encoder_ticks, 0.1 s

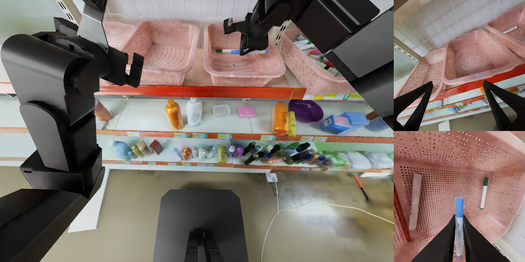R joints -73 27 58 -71 -46 56 75, 698 -138 88, 43 13 -89, 90 0 43, 12. L joints 27 -24 -12 136 10 0 -89, 529 216 171, 93 0 -37, -15 -91 -39, 99. Torso joints 40. Base. Camera 218 26 338, 50 0 -87, 1 -100 0
1218,2355,2703,1241,1525,2680,2902,12,2350,1772,1917,3590,2156,2048,1033,99,40,0,0,2048

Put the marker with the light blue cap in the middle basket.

1218,2331,2713,1288,1510,2695,2891,0,2350,1772,1917,3590,2156,2048,1033,99,40,0,0,2048
